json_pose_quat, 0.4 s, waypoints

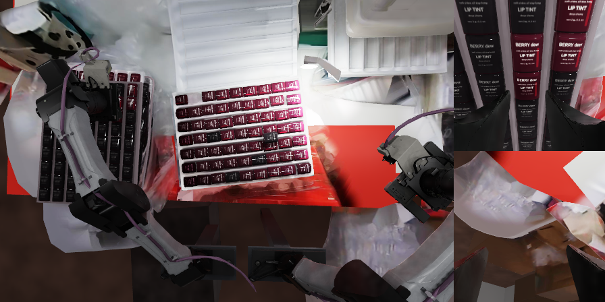R 228 -397 280, -3 1 -100, 73 -69 -2, 87. L 436 383 141, 25 -1 -97, -5 -100 0, 37. Camera 295 -2 939, 4 6 -100, 0 -100 -6
{"right": {"position": [0.228, -0.397, 0.280], "rotation": [0.008, -0.918, -0.396, 0.010], "gripper": 0.087}, "left": {"position": [0.436, 0.383, 0.141], "rotation": [0.003, 0.992, -0.023, 0.124], "gripper": 0.037}}

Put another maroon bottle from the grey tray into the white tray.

{"right": {"position": [0.229, -0.396, 0.280], "rotation": [0.010, -0.918, -0.397, 0.006]}, "left": {"position": [0.434, 0.386, 0.136], "rotation": [0.002, 0.993, -0.019, 0.120]}}
